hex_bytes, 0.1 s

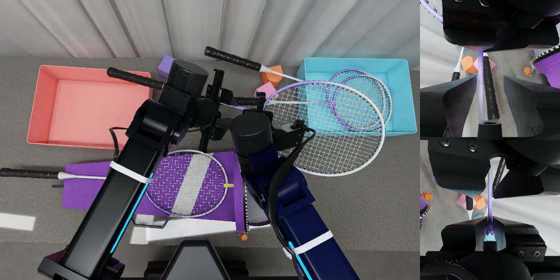R 116 582 164, 12 68 72, 4 -73 68, 7. L 73 587 166, 68 70 22, -20 46 -86, 31. Camera 897, 3 98 17, 100 -3 0

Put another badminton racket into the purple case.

6B97DB81D87182E81FFFF78287B72D7C77D27C69E1
